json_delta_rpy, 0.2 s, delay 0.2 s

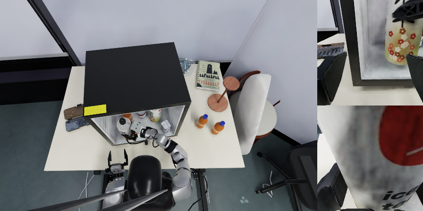R 298 142 169, 27 94 -22, 96 -29 -5, 66. L 181 181 127, 98 14 11, 14 -99 -8, 71. Camera 6 -40 1031, 45 0 -89, 0 -100 0

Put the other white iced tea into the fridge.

{"right": {"position": {"x": 0.7, "y": -0.2, "z": -7.8}, "rotation": {"roll": 0.1, "pitch": 0.0, "yaw": -0.1}, "grip": 0.29}, "left": {"grip": 0.85}}
